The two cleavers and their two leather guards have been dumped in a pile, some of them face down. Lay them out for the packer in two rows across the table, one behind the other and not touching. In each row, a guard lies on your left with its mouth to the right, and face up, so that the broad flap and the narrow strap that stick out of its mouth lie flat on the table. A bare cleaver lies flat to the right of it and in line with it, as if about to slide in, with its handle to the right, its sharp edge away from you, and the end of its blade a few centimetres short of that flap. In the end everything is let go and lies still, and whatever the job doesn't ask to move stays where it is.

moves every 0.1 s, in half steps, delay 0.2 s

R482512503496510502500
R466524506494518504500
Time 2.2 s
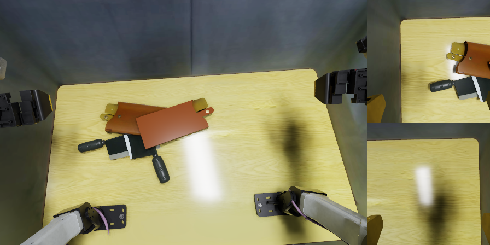C573 R589602301498588547600498508094 L413602290495589546599500510095

R445540511488530505500
R439546517488542507500
R457536520492542506500
R459538520492548506500
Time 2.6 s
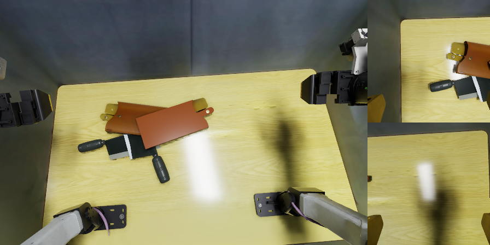C573 R580607302498591540600501502094 L413602290495589546599500510095

R455538522492552506500
R459534518494544506500
R453538518492544506500
R453540518492548506500
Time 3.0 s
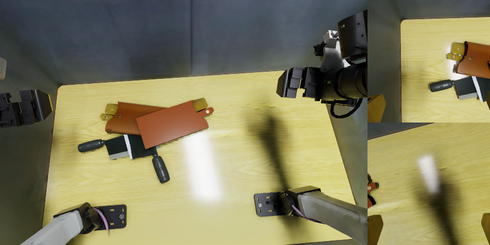C573 R571614304503594533599503485094 L413602290495589546599500510094

R457534516494542504500
R451536518494544506500
R449534518494548506500
R455526516496542504500
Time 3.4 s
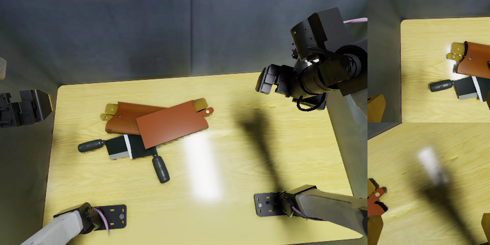C573 R562622306506597525593503464094 L413602290495589546599500510094

R449528520494542504500
R445530519494546506500
R453522516496540504500
R449530512492540504500
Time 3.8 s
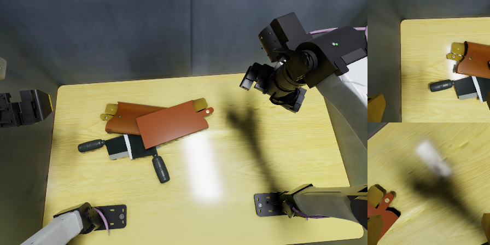C573 R554627309508598519586503450094 L413602290495589546599500510094

R443532511492544506500
R449526510492538506500
R444534507488540507500
R440534507488542507500
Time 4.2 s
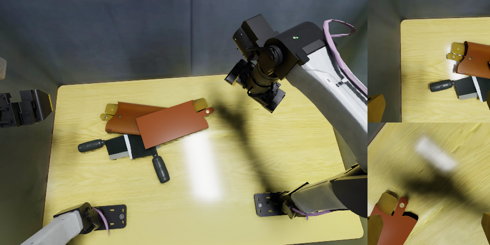C573 R545634311509599513576502435094 L413602290495589546599500510094

R448528506490536506500
R444534501486538505500
R440538501484542505500
R448530502486536505500
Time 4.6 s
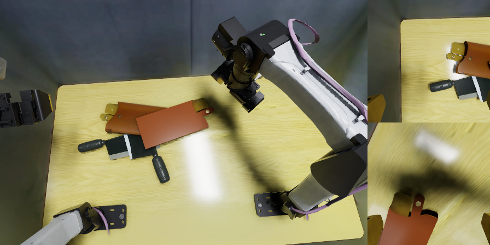C573 R537640314507600507564501423094 L413602290495589546599500510094

R446540497484538503500
R448540494482538503500
R456532496484534503500
R466538490486528501500
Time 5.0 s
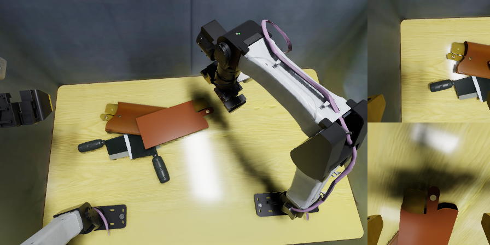C573 R527646317503600501549499413094 L413602290495589546599500510094

R477536487488522499500
R480534491490518500500
R480536493490514500500
R486530493492510498500
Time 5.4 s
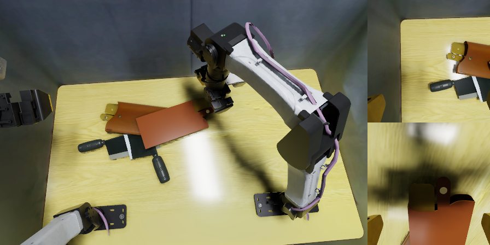C573 R522651317501600496539496408094 L413602290495589546599500510094

R490526494494508498500
R494522492494504498500
R496526490494504498500
R501530488492502496500
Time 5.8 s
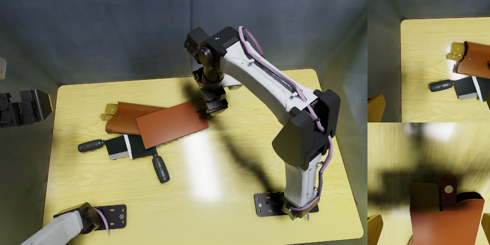C573 R520654318499600495535496406094 L413602290495589546599500510094

R501534488492502494500
R501532488494502494500
R503526488494502494500
R503520486492502494500
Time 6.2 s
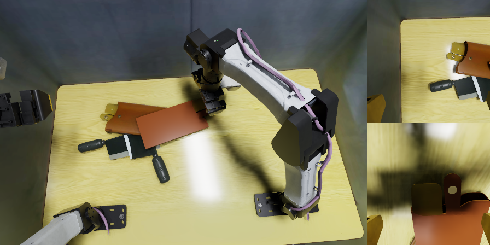C573 R520657318499600495534496406094 L413602290495589546599500510094

R503514488494502496500
R503514488494500496500
R505512488494500494500
R505512486492500494500
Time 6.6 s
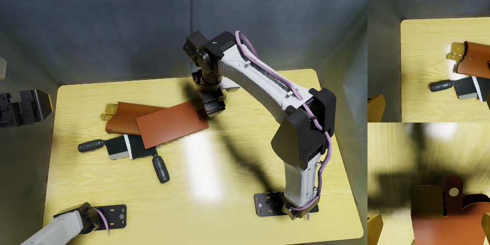C573 R520658318499600495534496406094 L413602290495589546599500510094

R505512486492500494500
R505512486492500494500
R505512486492500494500
R505510486494500494500
R505510486494500494500
R505508486494500494500
R507508488494500494500
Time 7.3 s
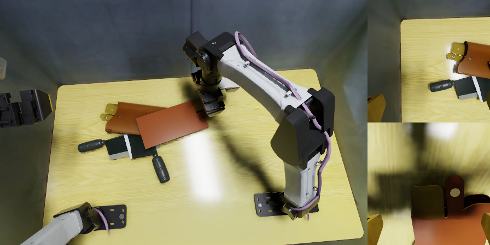C573 R519658318499600495534495406094 L413602290495589546599500510094

R507508488494500494500
R507508488494500494500
R507508488494500494500
R507506488494500496500
R507506488494500496500
R507506488494500496500
R507506488494500496500
R507504488494500496500
R507504488494500496500
R507504488494500496500
R506504490494500496500
R506504490494500496500
R504504492
R502500494
R502498494
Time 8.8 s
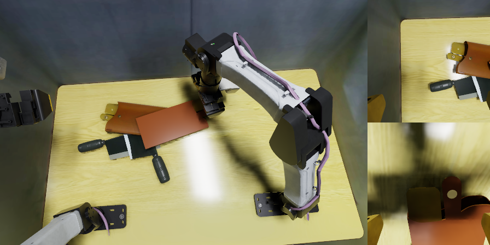C573 R520659317500600493534493406094 L413602290495589546599500510094

R502498496
R502498496
R502498496
R502498496
R502498496
R502498496
R502498496
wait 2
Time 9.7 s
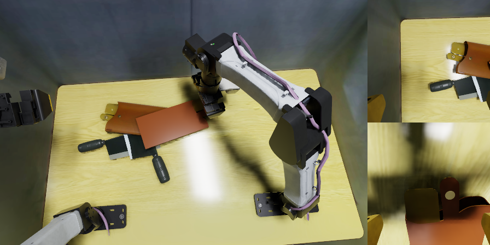C573 R520659316501600492534492406094 L413602290495589546599500510094

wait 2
R496512500502502502500
R494524498504502504500
R490542498504502508500
R488544499506502510500
R484530507509502512500
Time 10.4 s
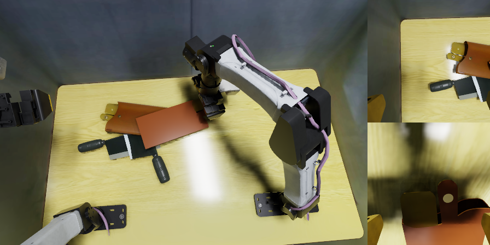C573 R521664315502599489533489406094 L413602290495589546599500510094

R481520511511502513500
R481512513511502513500
R485508511512502511500
R488506509510502508500
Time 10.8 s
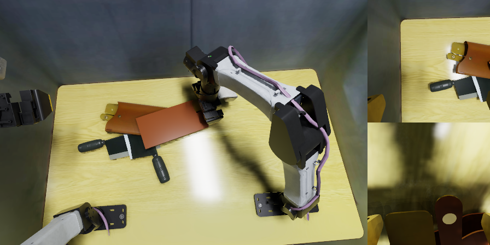C573 R520670314500599490533490406094 L413602290495589546599500510094

R490500510510500508500
R490500510510500508500
R492504508508500506500
R492502508508500506500
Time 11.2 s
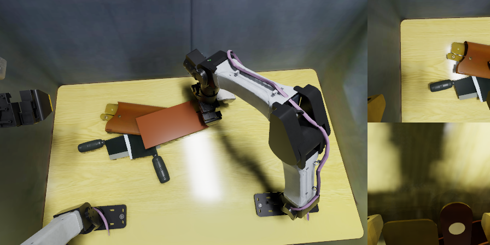C573 R520673314498600491533492406094 L413602290495589546599500510094

R492502506508500506500
R492502506506500506500
R492500506506500504460
R492500506506500504460
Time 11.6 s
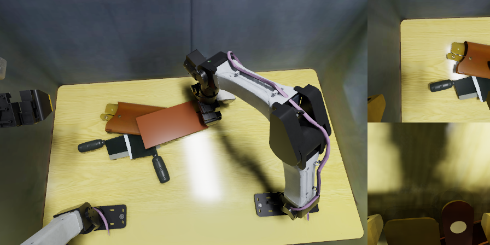C573 R520673314498600492533493406094 L413602290495589546599500510094

R494500504504500504460
R494500504504500504460
R494500504504500504460
R494498504504500504460
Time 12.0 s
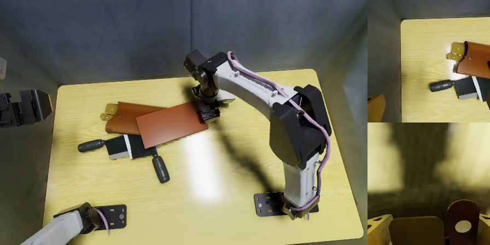C573 R519673315497600492533494406073 L413602290495589546599500510094

R494498504
R496498504
R494498504
R494498504
R494498504
R496498504
R494498504
R494498504
R496498504
R496498504
R494498504
R494482504
R494468504504500506490
R494438504502500508490
R494408504501500512490
R496374504499500516490
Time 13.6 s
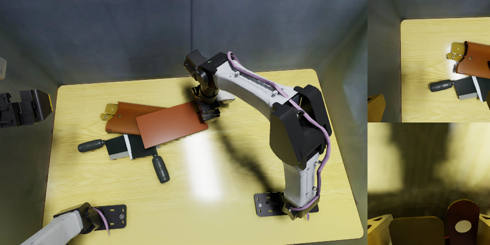C573 R519673315497600492533494406073 L413602290495589546599500510094

R498356500497500520490
R502360494497498520490
R510376490495500518490
R515416487497478514490
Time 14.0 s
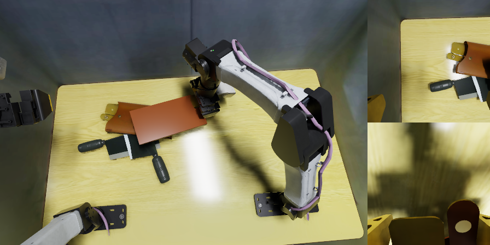C573 R516658316490599493533496406073 L413602290495589546599500510094

R513444487501456512490
R509462488509424512490
R506464494517402515490
R504464498521388517490
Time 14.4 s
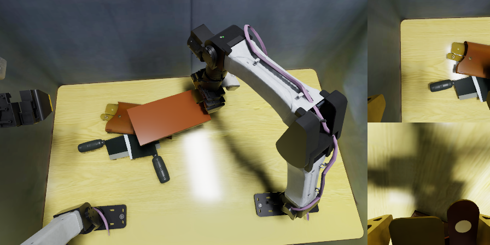C573 R517652315488599489547496412073 L413602290495589546599500510094

R504464500523380517490
R504464500523376519490
R504464500523374519490
R504464500525372519490
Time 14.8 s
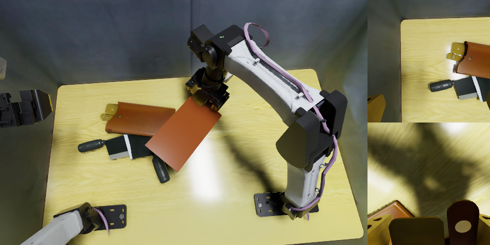C573 R517652314487599489586505449073 L413602290495589546599500510094

R504464502525372519490
R504464502525372519490
R504464502525372519490
R504464502525372519490
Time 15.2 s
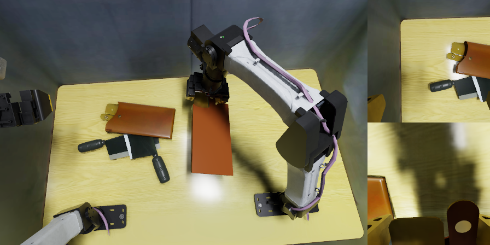C573 R517652314487599489599514508073 L413602290495589546599500510094

R504464502525372519490
R504464502525372519490
R504464502525372519490
R504464502523386517490
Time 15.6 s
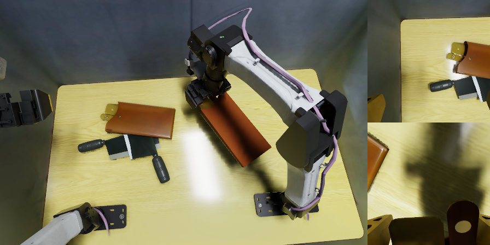C573 R517652313486598489575517564073 L413602290495589546599500510094

R504464502521400515490
R520466493518422511490
R539470482514438507490
R564474469514446503490
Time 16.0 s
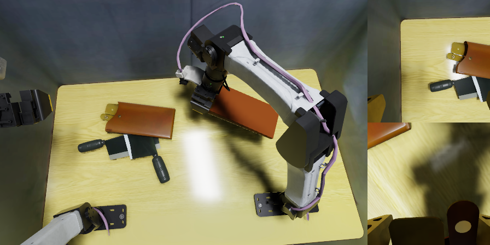C573 R518652313486598489533515593073 L413602290495589546599500510094

R580476468516448501490
R563476483516460501490
R563480487518460501490
R565488485518456501490
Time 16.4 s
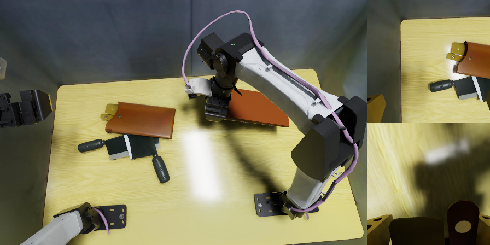C573 R529652306490599487508513599073 L413602290495589546599500510094

R559490483514462499490
R563484483516460499490
R567486483518456499490
R559488483516464499490
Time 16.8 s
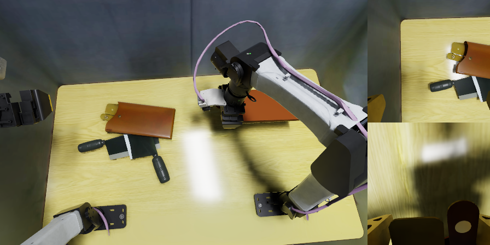C573 R537653302493599489492511599073 L413602290495589546599500510094

R565488483516462497490
R567490483516456497490
R559492485514464497490
R565494483514460497490
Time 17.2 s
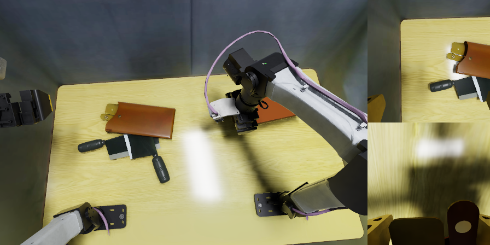C573 R546654296496600491474508596073 L413602290495589546599500510094

R569496481516456497490
R557496485514464497490
R553504486514466497490
R546514492514466499490
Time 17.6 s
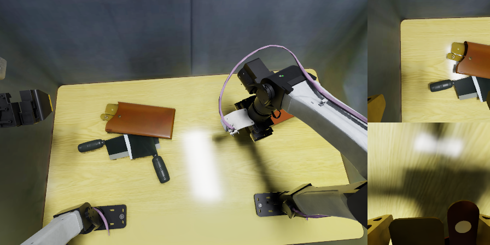C573 R556655291499600493458506590073 L413602290495589546599500510094

R538514494510474498490
R528518501508480500490
R516520511510486502490
R514526509508490502490
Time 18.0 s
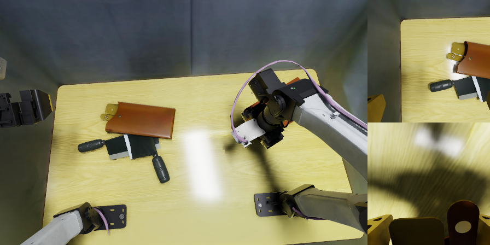C573 R561659288501600495447505585073 L413602290495589546599500510094

R514522507508492502490
R509516512508494502490
R507514512508496502490
R505512512506498502490
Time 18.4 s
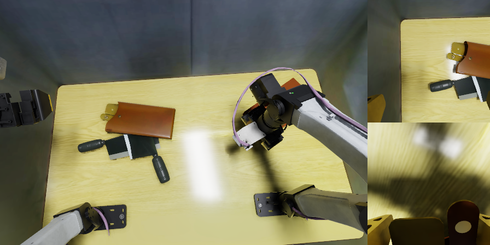C573 R563664288500600495443504582073 L413602290495589546599500510094

R506514508
R506516506
R506518506502500502490
R506512506
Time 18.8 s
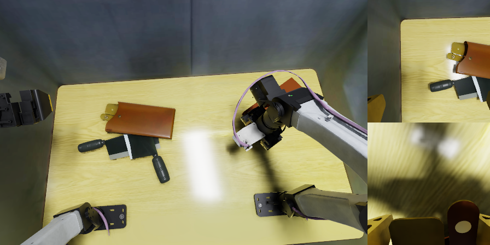C573 R563666288499600497443502582073 L413602290495589546599500510094

R506506506
R504502504
R504502502
R506502502
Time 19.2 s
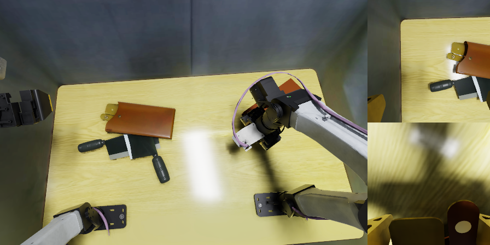C573 R563667289499600498443501582073 L413602290495589546599500510094

R506500502
R506500502
R506500500
R504500500
R504500500
R504500500
R506500500
R506500500
R504508502500498504490
R504516502498498506490
R504524502496498508490
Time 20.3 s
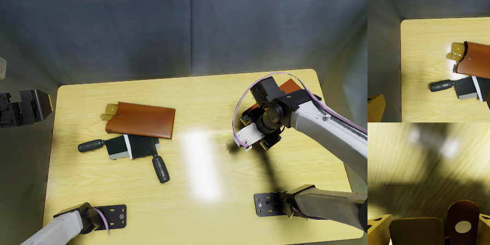C573 R563668289499600498443501582073 L413602290495589546599500510094

R504528502496498508490
R502518502498498506522
R500506504500498504522
R498500504502498504519
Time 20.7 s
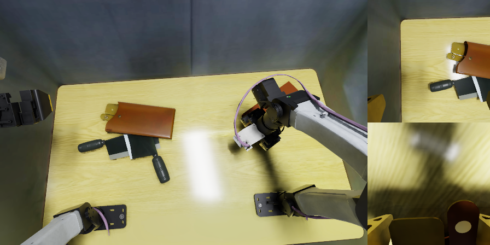C573 R564671288496600495443502582074 L413602290495589546599500510094

hold
R500482500
R502464500
R502434500
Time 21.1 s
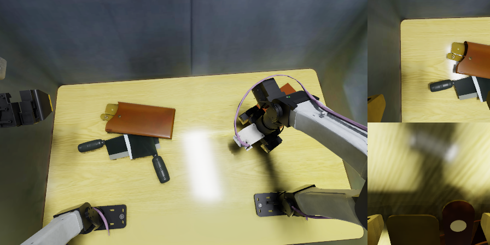C573 R564671289496600496442501582093 L413602290495589546599500510094

R502408502500502504500
R502414498
R509414488498508504500 L504512504496492496500
R515416483496514504500 L508524510492484494500
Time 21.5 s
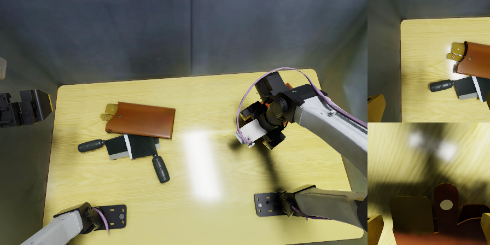C573 R563662292495600499442498582093 L413602290495589546599500510094

R513430485496514504500 L506524508492484494500
R515432489500524506500 L509540516488474489500
R519436489502532510500 L509550522487464485500
R524432495503544512500 L513560527483456483500
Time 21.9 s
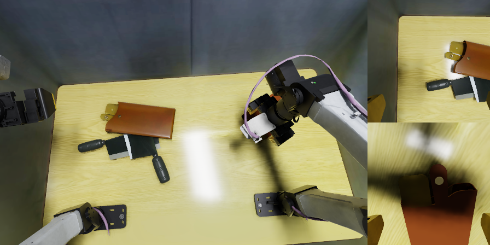C573 R565652292494600499447497585093 L414605291495590543599497516094

R526428501507550514500 L513564531483450481500
R524430501509552514500 L513564529483446483500
R522434501509554516500 L513562527483446483500
R522434501509554516500 L513562527483446483500
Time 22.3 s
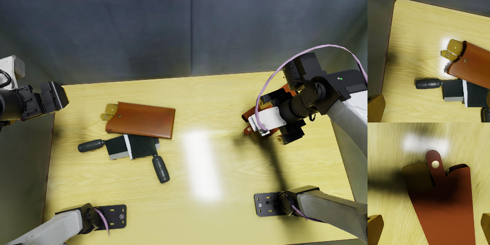C573 R570644293490599505467492594093 L417614295496594533593491536094

R522434503509554516500 L513564527483446481500
R520434505509554516500 L515566525481444481500
R520434505511554517500 L517566523481446481500
R520434505511554517500 L519566523481446481500
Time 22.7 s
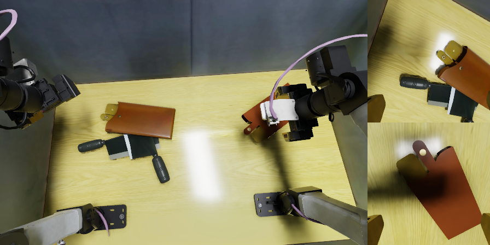C573 R574636294487598513494486599093 L419623299498597523580488558094

R522432505513556517500 L519566521479448481500
R522432507513556519500 L523566521479448481500
R522432507513556519500 L525566519479448479500
R522432509513554519500 L527564519479448479500
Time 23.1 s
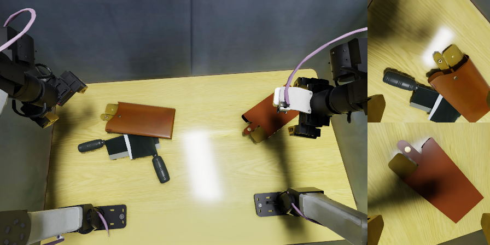C573 R578628296487597522521481596093 L421633303500599514563489577094

R522432509515554517500 L527562519479448477500
R522432509515554517500 L529564519477448477500
R524430507515556517500 L531562519479448477500
R526430507517556517500 L529560519479450479500
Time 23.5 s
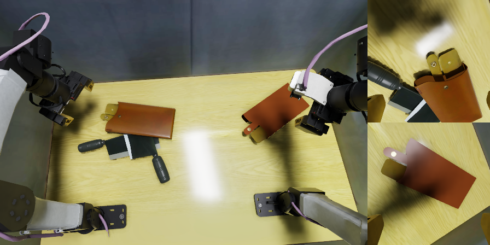C573 R582620298488595530546479586093 L423643307507600506541492591094

R528432507517556515500 L529558521481452479500
R518448505514542511500 L523540513485466485500
R518452505512538509500 L520538509489474487500
R518456503512534509500 L518534505492480490500
